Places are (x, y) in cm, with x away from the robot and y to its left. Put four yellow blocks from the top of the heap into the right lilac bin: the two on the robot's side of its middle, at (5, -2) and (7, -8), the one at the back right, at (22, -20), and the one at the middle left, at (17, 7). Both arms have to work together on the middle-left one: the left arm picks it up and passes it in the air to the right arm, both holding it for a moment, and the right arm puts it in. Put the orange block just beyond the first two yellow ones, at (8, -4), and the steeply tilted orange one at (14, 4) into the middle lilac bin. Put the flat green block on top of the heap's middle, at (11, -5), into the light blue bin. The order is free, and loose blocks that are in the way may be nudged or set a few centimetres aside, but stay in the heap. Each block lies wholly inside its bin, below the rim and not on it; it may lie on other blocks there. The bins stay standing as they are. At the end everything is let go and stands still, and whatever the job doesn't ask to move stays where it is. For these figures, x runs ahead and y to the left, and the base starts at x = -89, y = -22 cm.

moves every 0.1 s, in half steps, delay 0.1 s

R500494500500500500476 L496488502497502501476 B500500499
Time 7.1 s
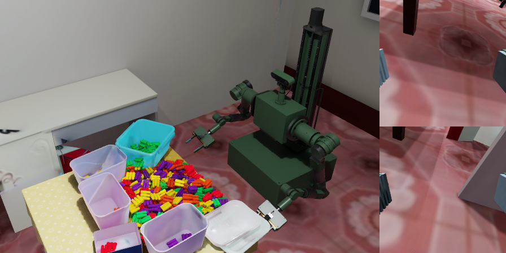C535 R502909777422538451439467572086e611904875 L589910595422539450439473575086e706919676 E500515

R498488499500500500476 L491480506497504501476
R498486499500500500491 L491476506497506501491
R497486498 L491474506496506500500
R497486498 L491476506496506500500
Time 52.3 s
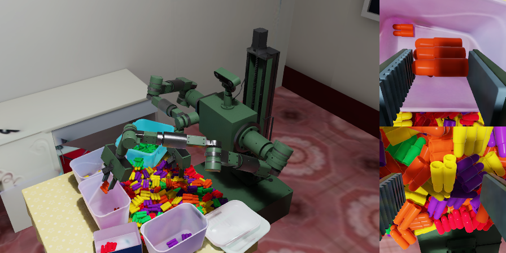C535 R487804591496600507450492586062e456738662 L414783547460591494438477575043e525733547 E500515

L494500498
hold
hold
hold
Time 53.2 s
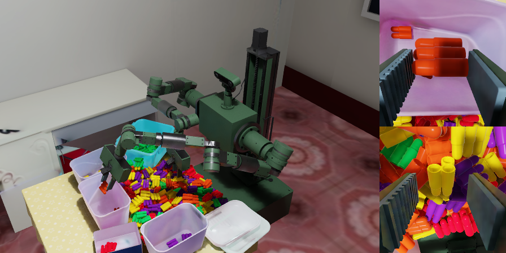C535 R487806592496600508451491587040e456739661 L414783547460591495439477576043e524735547 E500515

R499524502502502501500
R500516500
R500514500
R499518502
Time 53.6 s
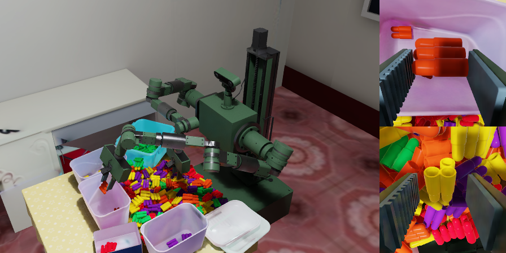C535 R487810592495599509452490587039e455741661 L414783547460591495439477576043e524735547 E500515

R499518502
R499516502
R499514502e491518496
R499512502e492518494
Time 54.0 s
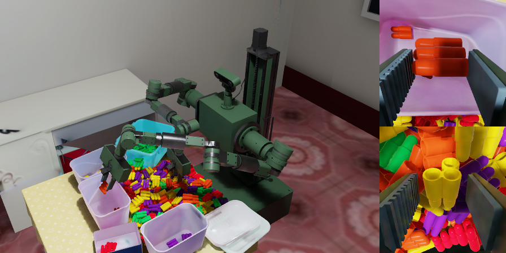C535 R486814592495599509452490587039e454743660 L414783547460591495439477576043e524735547 E500515

R502508501
R500504500
hold
hold
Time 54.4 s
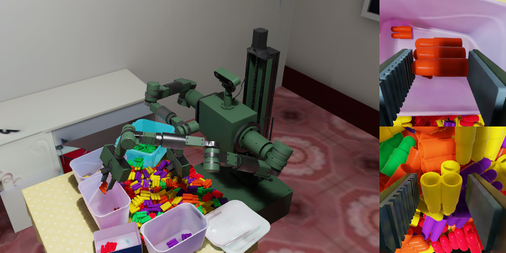C535 R487815592495599509452490587039e453745660 L414783547460591495439477576043e524735547 E500515

R502500501500500500475
R502500501500500500475
R500500500500500500487
R500500500500500500487
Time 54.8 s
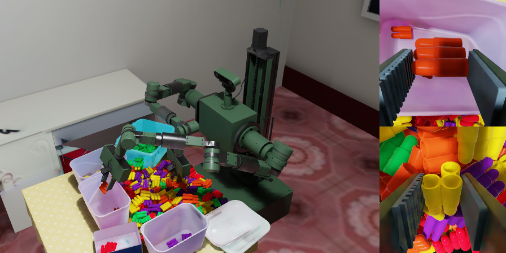C535 R487815592495600508452490587028e453745660 L414783547460591495439477576043e524735547 E500515

R500500500500500500487
R500488500
R501476498
R499480497
R501478498
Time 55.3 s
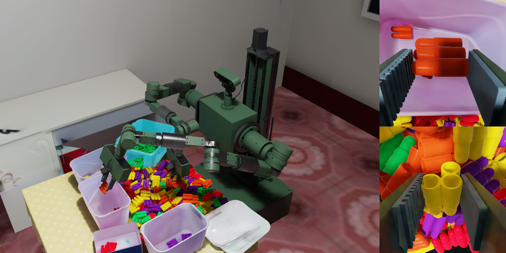C535 R486813592495599509453490587028e454744660 L414783547460591495439477576043e524735547 E500515

R501474498
R502472497
R503472499
R501482498
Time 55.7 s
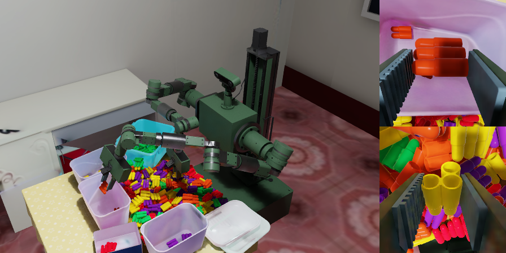C535 R487807592496599509453490587028e455742660 L414783547460591495439477576043e524735547 E500515

R501482498
R500474500
R500470500
R500472500e508496498
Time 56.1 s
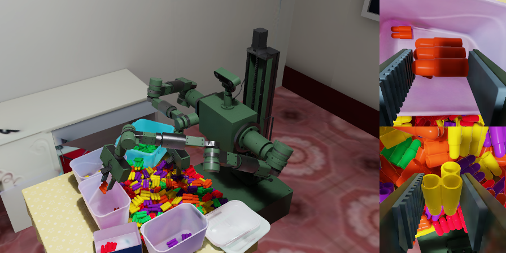C535 R486803592496599509453490587028e457740661 L414783547460591495439477576043e524735547 E500515

R501476498e508498496
R501488498
hold
hold
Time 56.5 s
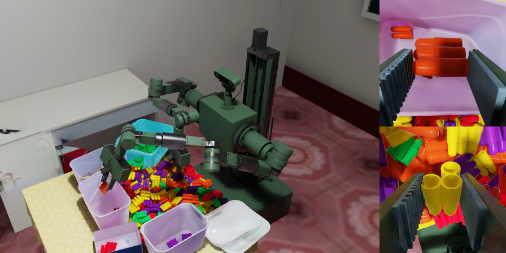C535 R487800592496599509453490587028e457739661 L414783547460591495439477576043e524735547 E500515

hold
R489496502500504500490
R478492504497510501490
R476494503497510501490
R474492502497510501490
R474492502497512501490
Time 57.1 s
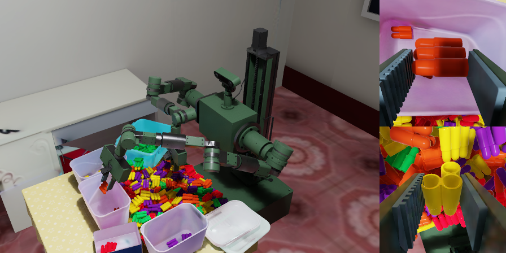C535 R483798592496600508459491591028e455738663 L414783547460591495439477576043e524735547 E500515

R473492504497512501490
R473492504496512499490
R476494503496510499490
R476494503497508501490
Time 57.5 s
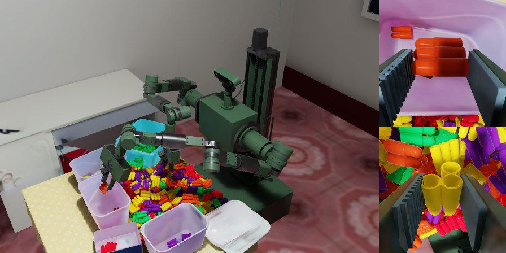C535 R477797593497600506467494594028e451737665 L414783547460591495439477576043e524735547 E500515

R475492505497510501490
R475492505497512501490
R473492504497512501490
R474492502497510501490
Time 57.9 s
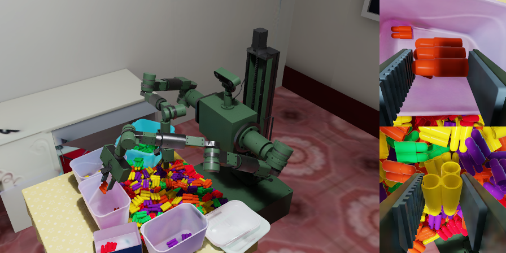C535 R471795594496600504475495597028e447736668 L414783547460591495439477576043e524735547 E500515

R473492504497510501490
R473492504497512501490
R473492504496512499490
R473492504496510499490
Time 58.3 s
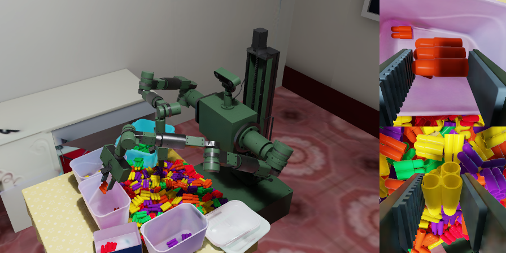C535 R466793594497600502483498598028e444735671 L414783547460591495439477576043e524735547 E500515

R475492505497510501490
R476492503497512501490
R473492504497512501490
R473492504497510501490
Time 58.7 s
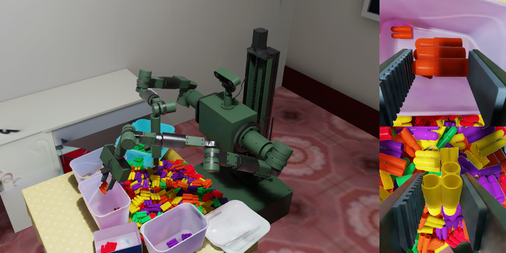C535 R461792595496600500491500600028e441734674 L414783547460591495439477576043e524735547 E500515

R473492504497510501490
R476494503497510501490
R476494503497510501490
R473492504498510499490
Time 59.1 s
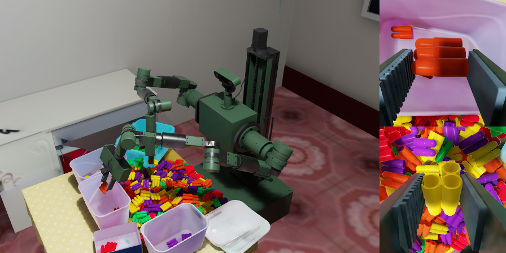C535 R455790596496600498498502600028e439733676 L414783547460591495439477576043e524735547 E500515

R473492504498510499490
R473492504497510501490
R473492504497508501490
R473494504497508501490
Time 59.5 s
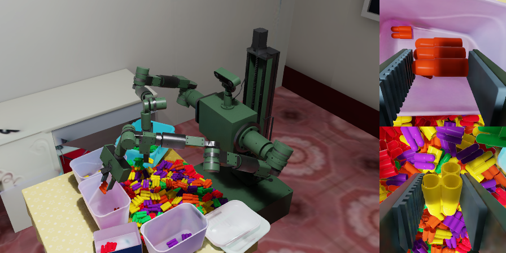C535 R450789597496600497505503600028e437733679 L414783547460591495439477576043e524735547 E500515

R473494504497510501490
R473492504497510501490
R473492504497510501490
R476494503497508501490
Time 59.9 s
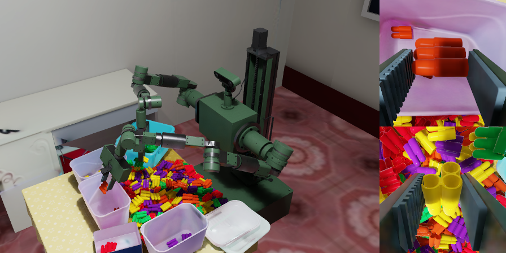C535 R444787597495600495512505599028e435732681 L414783547460591495439477576043e524735547 E500515

R475494505497508501490
R473494504496510499490
R473494504496510499490
R473494504497510501490
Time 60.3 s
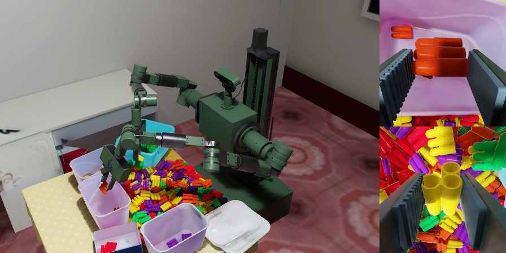C535 R438786598495600493519508598028e433732684 L414783547460591495439477576043e524735547 E500515

R473494504497510501490
R475494505498510499490
R473496504498510499490
R473496504497510501490
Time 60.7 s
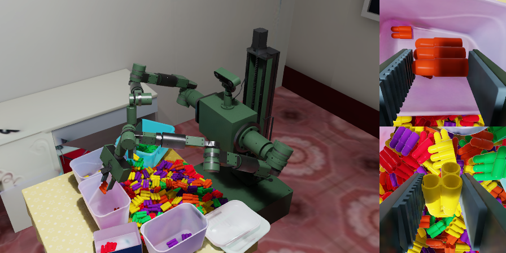C535 R433785599494599492526510596028e431732686 L414783547460591495439477576043e524735547 E500515

R473494504497512501490
R473496504497510501490
R475496505497510501490
R473496504497512501490
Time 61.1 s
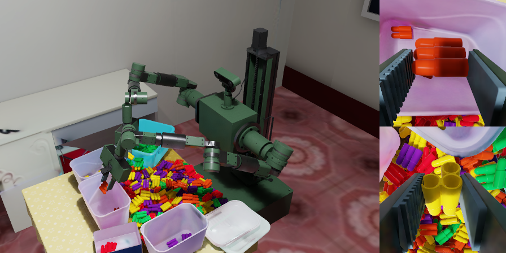C535 R427784600493599490534512593028e430732687 L414783547460591495439477576043e524735547 E500515

R473496504497512501490
R473496504497512501490
R473496504497510501490
R473496504496510499490
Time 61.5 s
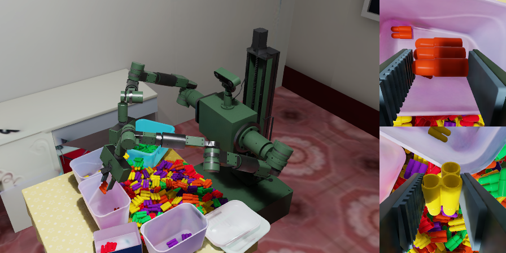C535 R421784600492599489542514590028e429732689 L414783547460591495439477576043e524735547 E500515

R473498504496512499490
R472498505497512501490
R473498504497512501490
R474498502497512501490
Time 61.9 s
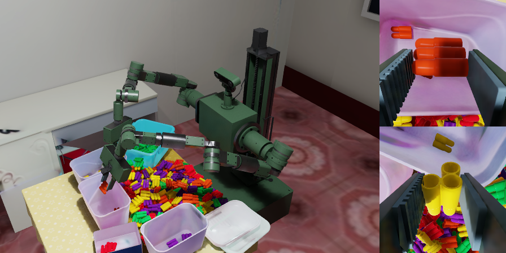C535 R415783601490599487550516585028e427732691 L414783547460591495439477576043e524735547 E500515

R473498504497512501490
R473500504496514499490
R473500504496514499490
R475500505497512501490
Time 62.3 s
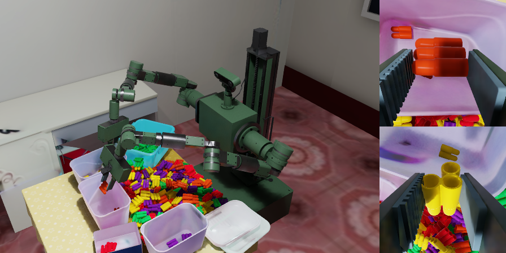C535 R410782602489598485558519579028e426732693 L414783547460591495439477576043e524735547 E500515

R476500503497510501490
R484500502497506501490
R486500503497508501490
R483500503497510501490
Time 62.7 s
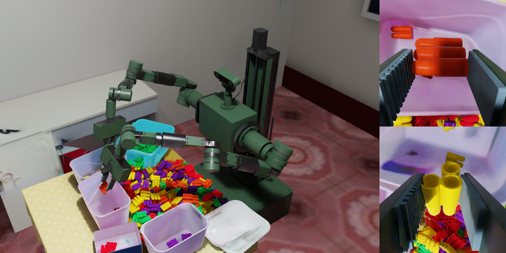C535 R405782602487598483563521574028e425732694 L414783547460591495439477576043e524735547 E500515

R483502503497508501490
R484502502497508501490
R486500503498508499490
R489500502500506500490
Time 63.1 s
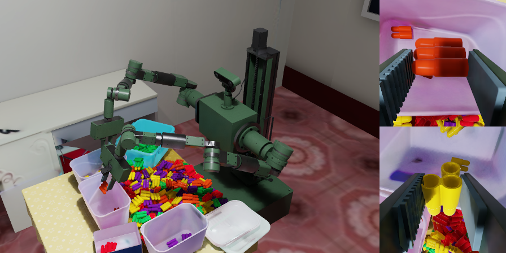C535 R402782603486597482567523570028e425732695 L414783547460591495439477576043e524735547 E500515

R489500502499506502490
R490502500497506501490
R490502500
R494500501500502500490
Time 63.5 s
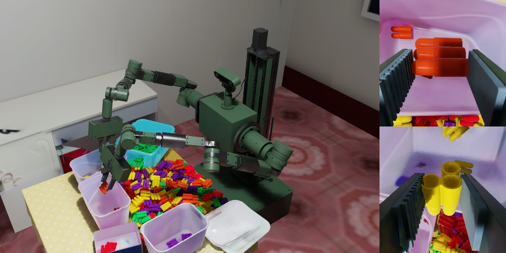C535 R400782603485597482570524567028e424732695 L414783547460591495439477576043e524735547 E500515

R493500503500504500490
R492502502498506499490
R490502500
R490502500499504502490
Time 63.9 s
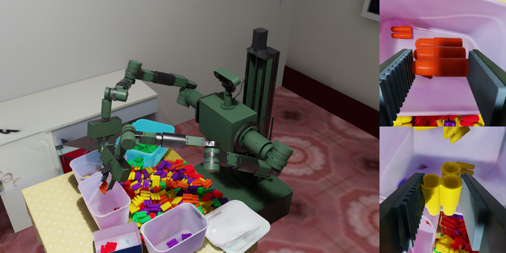C535 R399782603485597482572524565028e424732696 L414783547460591495439477576043e524735547 E500515

R492500502499506502490
R491500503
R489502502498504499490
R493502500
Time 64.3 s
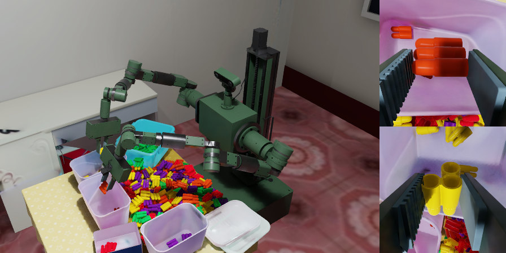C535 R397782604484597481574525563028e424732696 L414783547460591495439477576043e524735547 E500515

hold
hold
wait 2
L497512501
L496524499
